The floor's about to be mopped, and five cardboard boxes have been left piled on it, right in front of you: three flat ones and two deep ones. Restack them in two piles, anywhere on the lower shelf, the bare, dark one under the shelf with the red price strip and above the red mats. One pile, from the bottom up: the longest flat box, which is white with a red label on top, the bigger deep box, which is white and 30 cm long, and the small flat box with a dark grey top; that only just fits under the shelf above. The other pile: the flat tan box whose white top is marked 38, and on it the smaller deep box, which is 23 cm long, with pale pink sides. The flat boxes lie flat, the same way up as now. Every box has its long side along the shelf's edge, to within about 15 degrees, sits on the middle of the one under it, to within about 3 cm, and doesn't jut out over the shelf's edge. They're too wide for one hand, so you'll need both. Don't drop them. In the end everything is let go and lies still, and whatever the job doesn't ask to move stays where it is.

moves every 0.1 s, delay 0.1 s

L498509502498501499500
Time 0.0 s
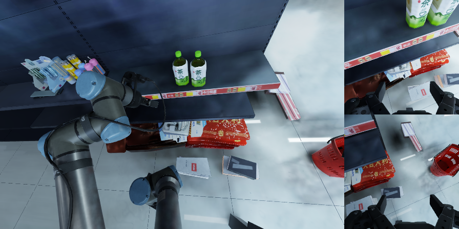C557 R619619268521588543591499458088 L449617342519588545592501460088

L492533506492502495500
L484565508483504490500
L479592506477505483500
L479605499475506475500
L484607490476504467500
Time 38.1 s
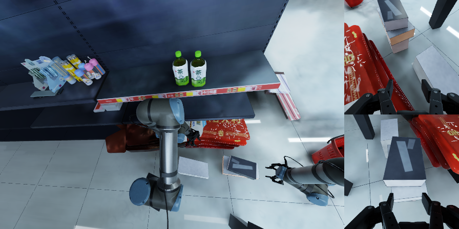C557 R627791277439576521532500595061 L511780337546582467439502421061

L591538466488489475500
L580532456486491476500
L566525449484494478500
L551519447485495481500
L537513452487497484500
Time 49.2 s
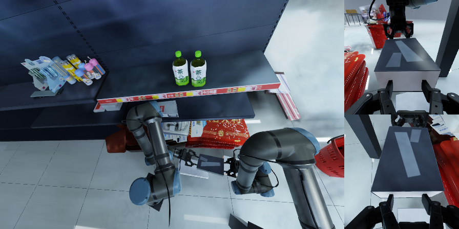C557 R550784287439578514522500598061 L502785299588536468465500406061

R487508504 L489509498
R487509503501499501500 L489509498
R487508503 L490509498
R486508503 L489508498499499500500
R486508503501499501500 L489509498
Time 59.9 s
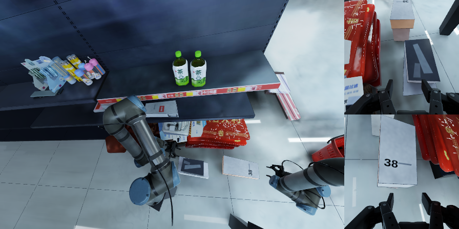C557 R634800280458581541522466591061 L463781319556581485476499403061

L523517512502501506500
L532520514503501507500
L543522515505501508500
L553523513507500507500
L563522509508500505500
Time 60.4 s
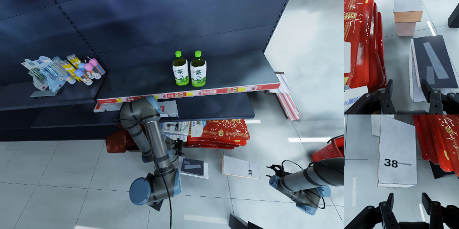C557 R634800280458581541522465591061 L476789326548587490475502403061

L571520501508500502500
L578517492509500499500
L582515482509499497500
L582511472508500494500
L578508463506500493500
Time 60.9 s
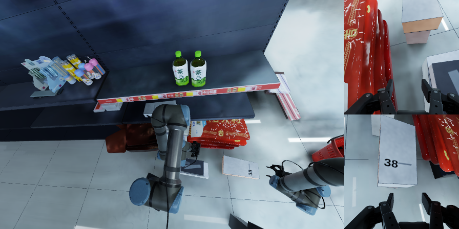C557 R634800280458581541522465591061 L511797324547588503476516404061

L570505458504501491500
L560503456503501491500
L547502458502501492500
L534501465501501494500
L520501477500500496500
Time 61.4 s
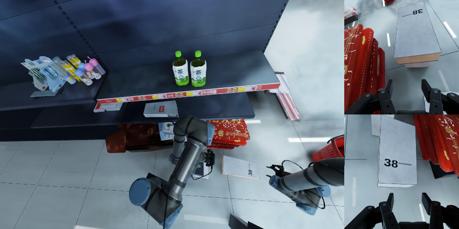C557 R634800280458581541522465591061 L539798306559581507477525406061

L508501490
L502501497
hold
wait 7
R500504500 L501504499
R500507501 L502507499
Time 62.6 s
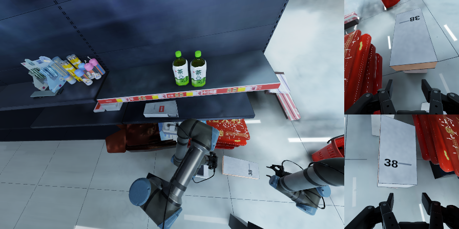C557 R634800280458581541522465591061 L543799302561579507478526406061

R499511501 L504511498
R499512500 L505512498
R498513500 L505513498
R499513500 L505513499
R498514500 L505513499
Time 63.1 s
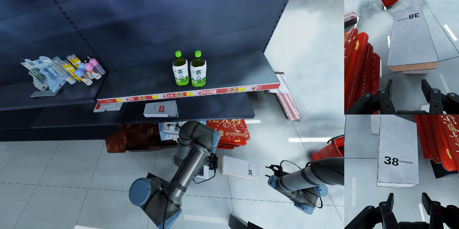C557 R634805280458581541522465591061 L545804301561579507478526406061

R498514499 L506513498
R498514499 L505513498
R498513500 L505513498
R498514500 L505513498
R498514500 L506513498
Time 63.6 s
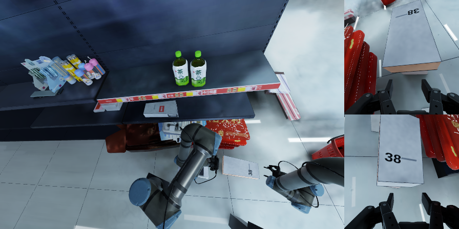C557 R633810281458581541522465591061 L547810300561579507478526406061

R498514500 L506513498
R498513500 L505513498
R498513500 L505513498
R498513500 L505513498
R498509500 L504509499
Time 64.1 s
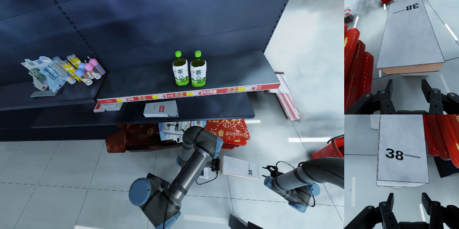C557 R633816281458581541522465591061 L550816299561579507478526406061

R498509500 L503508499
R498509500 L503507499
R497510500 L504508499
R497508499 L504507499
R496507499 L504507499
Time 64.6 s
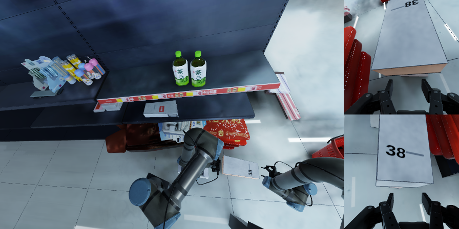C557 R632820281458581541522465591061 L551820299561579507478526406061

R497507500 L503507499
R497507500 L503506499
R496506500 L503505499
R495505500 L504503499
R495504500 L504502499
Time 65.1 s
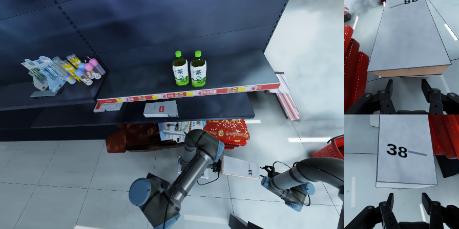C557 R631822282458581541522465591061 L553822298561579507478526406061

R496504500 L504502499
R496503500 L504502499
R496503500 L503502500
R497503499 L502502500
R497503499 L502501500
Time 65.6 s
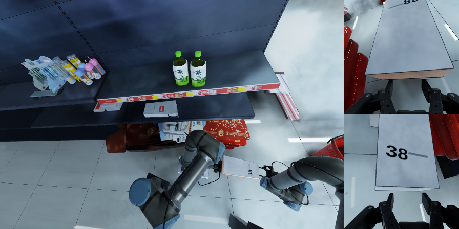C557 R629823282458581541522465591061 L555823298561579507478526406061

R497502499 L503500499
R496502500 L503500499
R496502499 L503499500
R496502499 L503499501
R497501498 L503499500
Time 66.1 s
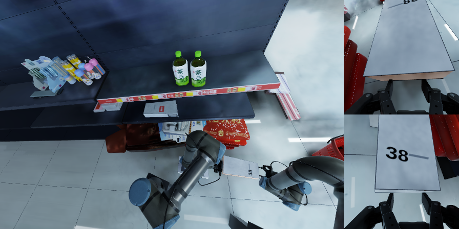C557 R628823283458581541522465591061 L555824297561579507478526406061

R496501499 L504498501
R496502499 L504498501
R496502499 L504498501
R496502498 L504498501
R497501499 L503498501
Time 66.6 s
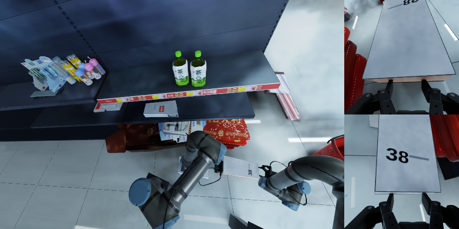C557 R627823283459581541522465591061 L556824297561579507478525406061

R497501499 L503498501
R497501499 L503498501
R497501498 L503498501
R497501498 L503498501
R497501498 L502498501
R497502499 L502498501
R497502499 L502498501
R497501499 L502498501
R497501498 L503497501
R497501498 L503497501
R497496499 L503492501
R497491499 L503487502
R497481502 L503476503
R496474504 L502469505
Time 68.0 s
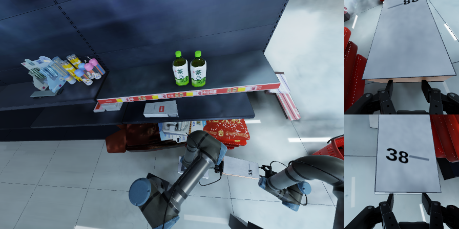C557 R627821283459581541522465591061 L557822297560580507478525406061

R495463511499498501500 L500459509500500498500
R494457516499497502500 L499454513500499497500
R494453524499496502500 L498450517499498496500
R493453527500496502500 L498450520499498496500
R491454531500496502500 L496451523499497495500
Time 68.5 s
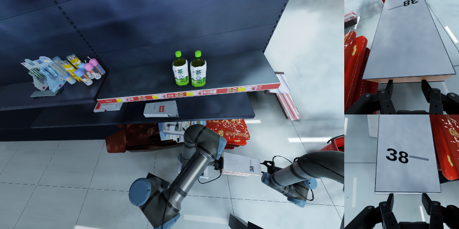C557 R625803289457581539519466592061 L555804302562578507480525405061

R491455532500495502500 L496452524499497495500
R490458533499495502500 L495455524499497495500
R491460532499496502500 L496457525499498496500
R491468528499497502500 L496465521500499497500
R493473523500497502500 L498469518500499497500
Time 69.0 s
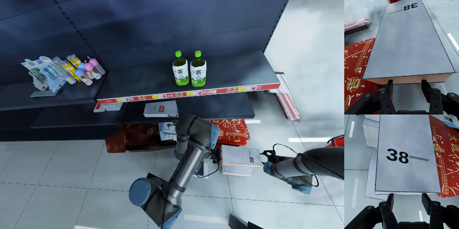C557 R623784304453581535514468594061 L552785312566575509486523404061

R494482516 L499479512
R495486512 L500483509
R496494506 L501491505
R497497503 L502494503
R497500500 L502497501
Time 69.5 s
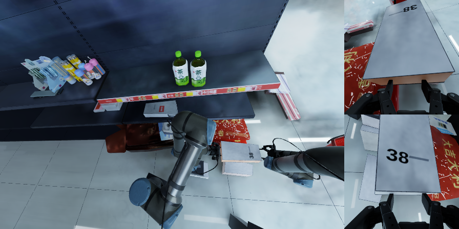C557 R622777310451581534512468594061 L551778317567574509488523403061

R497500500 L502497500
R497500500 L502497500
R497500500 L502497500
R497500500 L502497500
R497500500 L502497500
R496496503 L502493503500500498500
R496493506500499501500 L501490505
R494484513499498502500 L500481511500499497500
R493479518499497502500 L498476514500499497500
R491469527500497502500 L497466521500499496500
R490464530500497502500 L495461525500499496500
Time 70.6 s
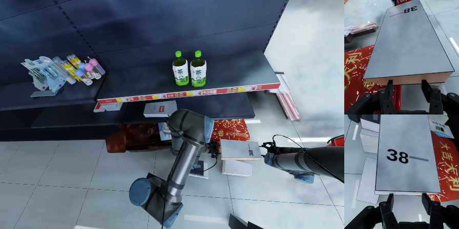C557 R620771315450580532510469594061 L549772321568572510490523403061

R490458535500497502500 L495455529499499496500
R489456535499497502500 L494453530499499496500
R489455535499498502500 L495452531499500496500
R489455534499498502500 L495452531500500496500
R490455534 L496452530500500496500
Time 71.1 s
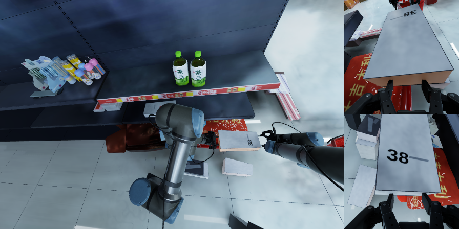C557 R617752330447580529507470595061 L546753334572569509493521403061

R490454534500498502500 L495452530500500496500
R490455532500498503500 L496453528500500496500
R491456531500498503500 L497454528500500496500
R492464525 L498461523500500496500
R493469521 L499466520500500497500
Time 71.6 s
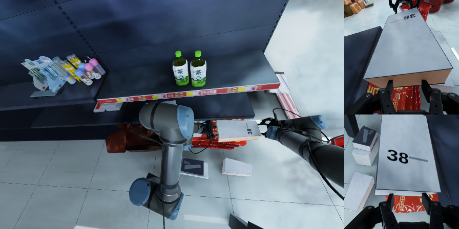C557 R614732344445578528506470595061 L544733347575565509494520402061

R494480514 L500477512
R495484510499499501500 L501482509
R495493505 L501490504
R496496503 L501493502
R496499501 L502496500
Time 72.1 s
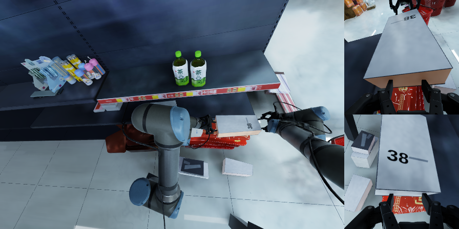C557 R614725349444578527506471596061 L543726352576565509495520402061

R497499501 L502496500
R497500501 L502496500
R497500501 L502496500
R497500501 L502496500
R497500501 L502496500
R497498505 L502495504
R497497509 L503494508
R497498512 L503494512
R497500512 L503495512
R497501513 L503496513
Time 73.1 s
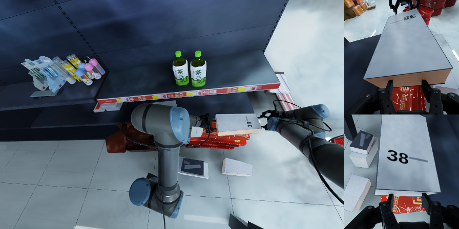C557 R614724353444578527506471596061 L543725355576564509495520402061

R498501515 L504497514501501498500
R498501515501500501500 L504497515
R498501516 L504497515
R497501516 L503498514
R497501516 L503498514
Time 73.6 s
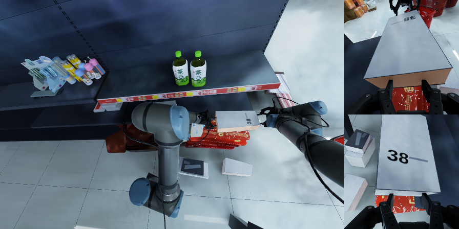C557 R615723359444578528506470595061 L544724361577564509495521402061

R497501515 L503498514
R497501516 L504498515
R497501516 L504498515
R497501516 L503498515501501499500
R497501516 L503498514
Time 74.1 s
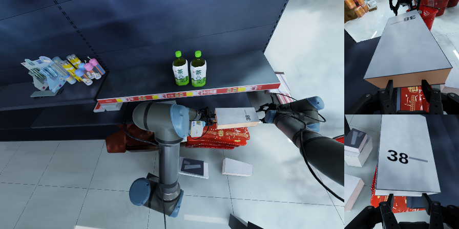C557 R615723366444578528506470595061 L545724368577564509495521402061

R497502516 L503498514
R497501516501499500500 L504498514
R497501516 L504498514
R497501516 L504498514501500499500
R497502516 L504498514
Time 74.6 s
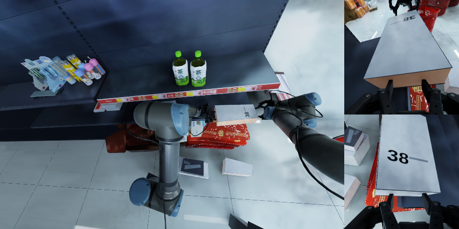C557 R616723373445578529505469595061 L545724375577563510495521402061

R497502515 L504498515
R497502515 L504498515
R497502515 L504498515
R497502516 L504498514
R496502516 L504498514501501500500
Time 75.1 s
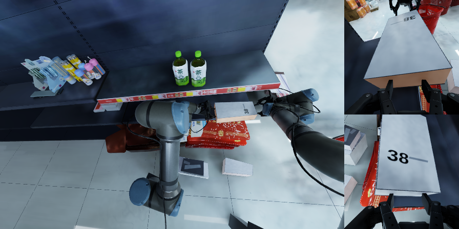C557 R617724380445578529505469595061 L546725382577563510495522403061

R496503516 L504499514
R496503516501500501500 L504499515
R496502516 L504499514501500499500
R496502516 L503499514
R496501516 L503499514
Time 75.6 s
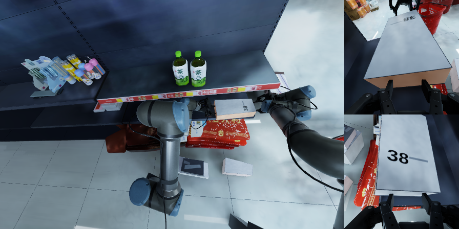C557 R618724387445578530506468594061 L547725389577563511495523403061

R496502516 L504498515
R496502515 L504498514
R496502510 L503498509
R495502509 L503499507
R495502509 L503499508
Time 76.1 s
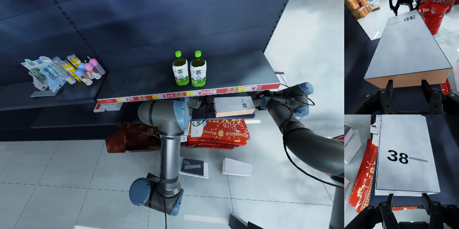C557 R618724393445578530506468594061 L548725395577563511495523403061

R495502511 L503499509
R495502510 L503499508
R495502509 L503498507
R495503508 L503499507
R495503508 L503499506
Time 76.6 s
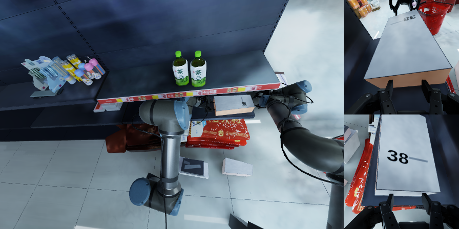C557 R619725397445578530506468594061 L548726399577563511495523403061

R495503505 L503499503
R495503504 L503499502
R495504503 L503500502
R495505504 L503501503
R495505504 L502501502
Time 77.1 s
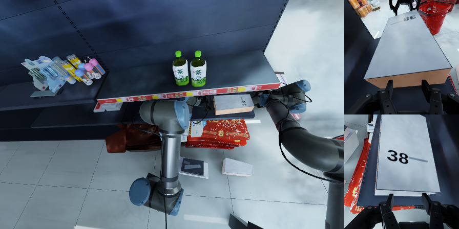C557 R619726399445578530506468594061 L548727401577563511495523403061

R494505504 L502501502
R494504503 L502501501
R495503502 L503500501
R495504502 L503500500
R495504502 L503500500
